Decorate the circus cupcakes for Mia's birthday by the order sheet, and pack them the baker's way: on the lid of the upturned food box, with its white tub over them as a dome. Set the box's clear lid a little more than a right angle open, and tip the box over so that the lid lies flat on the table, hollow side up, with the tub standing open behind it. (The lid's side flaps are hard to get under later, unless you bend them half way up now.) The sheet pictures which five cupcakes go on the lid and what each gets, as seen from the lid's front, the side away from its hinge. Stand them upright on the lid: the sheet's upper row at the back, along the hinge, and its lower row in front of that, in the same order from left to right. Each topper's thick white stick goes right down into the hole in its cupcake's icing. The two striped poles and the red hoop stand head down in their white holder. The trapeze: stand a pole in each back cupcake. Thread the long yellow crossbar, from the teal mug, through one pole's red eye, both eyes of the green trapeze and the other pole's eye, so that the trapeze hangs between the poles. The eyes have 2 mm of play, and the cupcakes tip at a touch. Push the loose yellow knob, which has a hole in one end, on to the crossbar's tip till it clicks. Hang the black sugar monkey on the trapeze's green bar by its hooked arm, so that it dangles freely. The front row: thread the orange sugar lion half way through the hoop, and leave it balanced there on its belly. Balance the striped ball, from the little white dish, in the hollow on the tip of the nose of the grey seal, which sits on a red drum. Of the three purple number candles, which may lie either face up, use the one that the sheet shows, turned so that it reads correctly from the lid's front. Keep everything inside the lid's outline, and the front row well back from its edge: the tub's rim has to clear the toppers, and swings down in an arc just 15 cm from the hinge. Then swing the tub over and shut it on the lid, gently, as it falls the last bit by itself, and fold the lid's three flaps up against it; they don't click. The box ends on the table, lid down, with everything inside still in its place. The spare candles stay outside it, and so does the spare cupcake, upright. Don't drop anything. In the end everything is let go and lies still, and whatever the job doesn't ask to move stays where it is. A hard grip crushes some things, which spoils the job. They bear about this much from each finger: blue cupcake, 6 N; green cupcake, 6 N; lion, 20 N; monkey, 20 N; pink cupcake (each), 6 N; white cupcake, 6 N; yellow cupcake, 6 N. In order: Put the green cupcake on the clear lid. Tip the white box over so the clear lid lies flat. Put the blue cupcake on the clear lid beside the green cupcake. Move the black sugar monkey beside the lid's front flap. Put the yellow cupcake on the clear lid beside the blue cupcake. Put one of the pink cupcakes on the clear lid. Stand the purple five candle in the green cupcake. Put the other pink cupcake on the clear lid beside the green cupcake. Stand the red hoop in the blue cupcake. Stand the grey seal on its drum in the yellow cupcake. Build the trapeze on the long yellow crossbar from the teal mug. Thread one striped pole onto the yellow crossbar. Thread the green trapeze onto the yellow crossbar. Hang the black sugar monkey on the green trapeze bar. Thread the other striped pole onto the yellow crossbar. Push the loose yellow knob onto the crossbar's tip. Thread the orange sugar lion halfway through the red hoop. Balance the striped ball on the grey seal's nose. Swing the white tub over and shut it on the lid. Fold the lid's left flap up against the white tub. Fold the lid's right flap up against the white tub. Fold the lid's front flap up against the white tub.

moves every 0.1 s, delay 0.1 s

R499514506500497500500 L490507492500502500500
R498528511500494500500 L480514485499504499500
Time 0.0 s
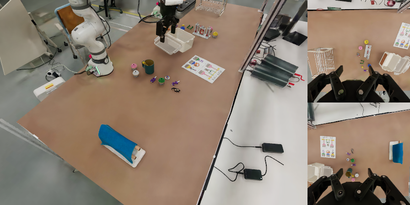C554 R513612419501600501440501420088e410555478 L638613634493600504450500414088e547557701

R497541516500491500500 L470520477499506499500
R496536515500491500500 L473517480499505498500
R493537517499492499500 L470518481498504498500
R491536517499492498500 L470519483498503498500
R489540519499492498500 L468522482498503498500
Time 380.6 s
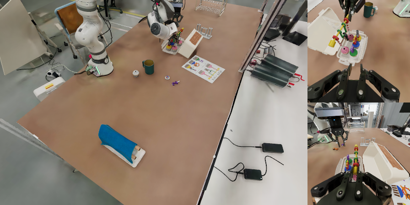C554 R539683543545558568584499445017e430562490 L541691599487586450403500525033e524553701

hold
hold
R498501500
R498501500
R498501500
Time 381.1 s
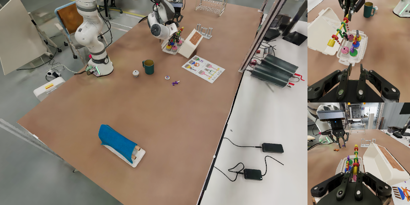C554 R539682544545556570584500446017e430562490 L541691599487586450403500525033e524553701

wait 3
R498500500
R498502500
R498503500
R498503500
R499502501
hold
hold
R500504501
R500507501
R500509500
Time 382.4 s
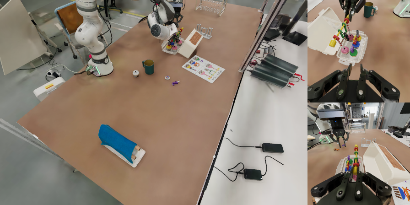C554 R538683544544556570585500447017e430562490 L541691599487586450403500525033e524553701

R501511500
R502510500
R503506501
R504502501
R505499501
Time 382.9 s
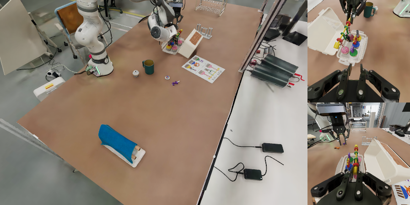C554 R537687543543557570585500448017e432563489 L541691599487586450403500525033e524553701

R505498501
R505498501
R505498501
R505498501
R504499501
R502501500
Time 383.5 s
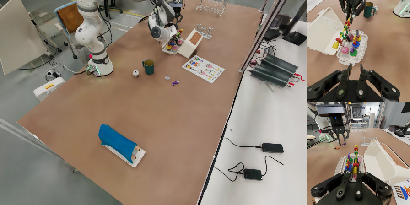C554 R538686544544556570585500447017e432563489 L541691599487586450403500525033e524553701

hold
R500502499
hold
hold
hold
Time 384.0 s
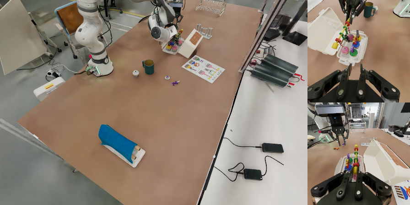C554 R538687544544556570585500447017e433563489 L541691599487586450403500525033e524553701

hold
R500504500
R500509500
R500509500
R500511499
R501511499
R501510499
R501510500
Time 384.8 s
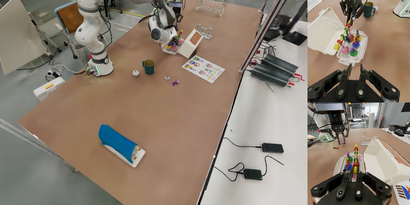C554 R538690544544556570585500447017e435564489 L541691599487586450403500525033e524553701

R501510500
R501510500
R501508500
R501505499
R501503499
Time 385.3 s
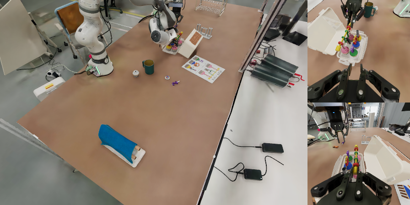C554 R538693544544556570585500447017e437566488 L541691599487586450403500525033e524553701

hold
hold
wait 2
R500501499499501501517 L500499505505495503500
R500501500499501501517 L499497510511491505500
R500501500499501500517 L497497516515487507500
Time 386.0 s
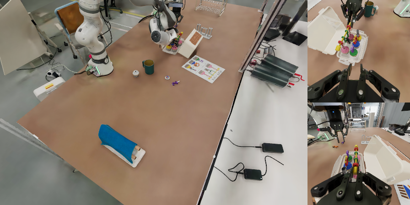C554 R538693544544556570585500447020e437566488 L541691599487587452403499524033e524553702

R500501500499500500510 L495497522517484509500
L492499530519481510500
L491501536520480511500
R494494492 L491504540520479509500
R489487484 L492506541520480508500
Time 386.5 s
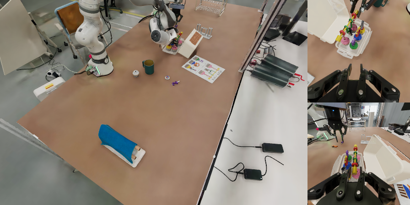C554 R539693544545557569584500446034e437566488 L540692606487594469401488504033e524552706

R484481477 L492508540519480506510
R478475472 L492509539519481506510
R478477479 L492511537518481504507
R479481488502498502500 L492513536518482504500
R481486496503498502500 L493514534518482502500
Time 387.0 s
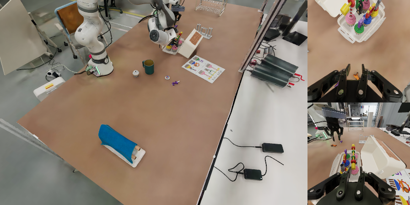C554 R538690536547557567583497445034e433564488 L537697620486598489404484476043e523552709

R483491500503498503500 L493514532518483502500
R485493501503498503500 L495511522514487501500
R486493500503498503500 L496511518512488501500
R489493499502498502500 L496511514512489501500
R492494499 L496511512511490501500
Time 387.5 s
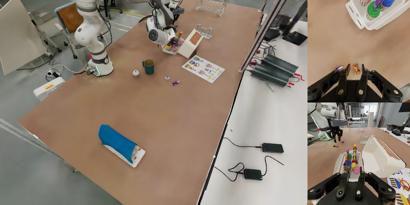C554 R535688536545557569584499446034e431562488 L535701631486599505411490456043e523552708

R496496499 L497509508510492501500
R498498500 L497508505509493501500
L497507503509494501500
R501501501 L497507502509494501500
R502501501 L498507501509493501500
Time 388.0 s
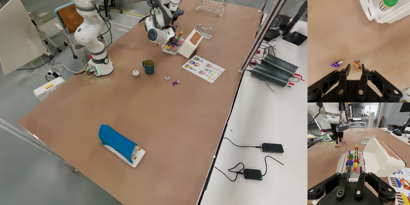C554 R533686536544557570585500447034e428561488 L534705635486598514416496446043e524552704

R502501501 L498507501509493500500
R502501501 L498505500507495501500
R502501501 L498503498505497501500
R502501501 L499501496503499502500
R502501501 L500500496
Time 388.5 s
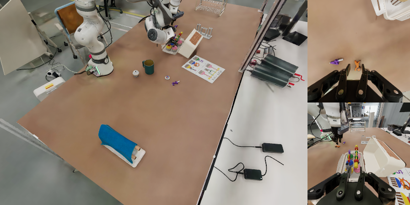C554 R533686536544557570585500447034e428561488 L534707637486597520420501440043e525553701

R502501501 L500499496
R502501501 L500499496
R502501501 L499499496
R502501501 L499500497
R502501501
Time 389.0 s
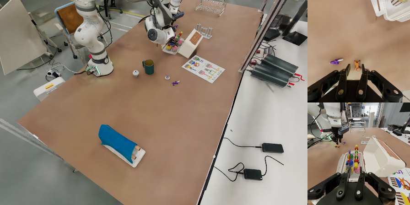C554 R533686536544557570585500447034e428561488 L534707636485597521420501440043e526553700

R502502500
R502502500
R502502500
R502502500
R501502499
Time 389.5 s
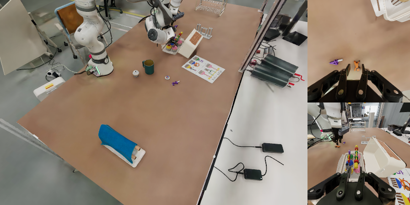C554 R533686536544557570585500447034e428561488 L533707636485596522420501440043e526553698

hold
hold
hold
hold
hold
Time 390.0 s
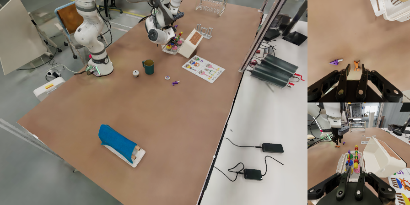C554 R533687536544557570585501447034e429561488 L533707636485596522420501441043e526553698

L498508502
L497515504
L496520505
L496521503
L496521502
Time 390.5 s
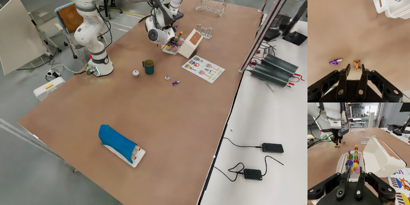C554 R533687536544557570584501447034e429561488 L533709637484596523420501440043e527554697

L496519501
L496517500
L496516500
L495516500
L496513500
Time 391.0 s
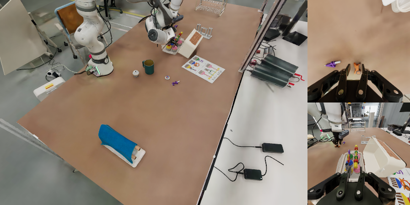C554 R533687536544557570585500447034e429561488 L533714638484596523420501440043e528555693

L495512500
L495511499
L495509499
L495508499
L495506498
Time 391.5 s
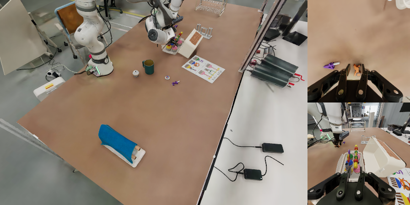C554 R533687536544557570585500447034e429561488 L532716639483596523420501440043e529556691

L496505498
L496505498
L496505498
L496504499
L497503500
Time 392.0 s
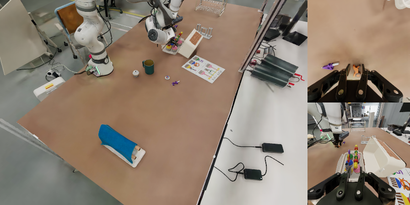C554 R533687536544557570585500447034e429561488 L532717638484596522420500440043e529556690

L499502500
hold
hold
hold
L500499500500499499487
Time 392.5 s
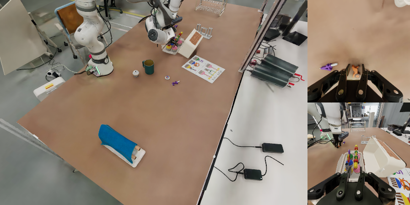C554 R533687536544557570585500447034e429561488 L531718638484596521419500441043e529556689

L500499500500499499487
L500499500500499499490
hold
hold
hold
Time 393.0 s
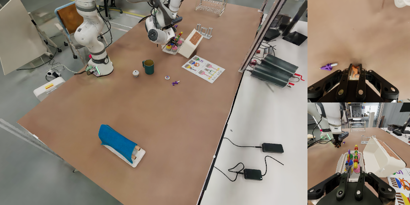C554 R533687536544557570585500447034e429561488 L531718638484596521420500440029e529556689

hold
hold
hold
hold
hold
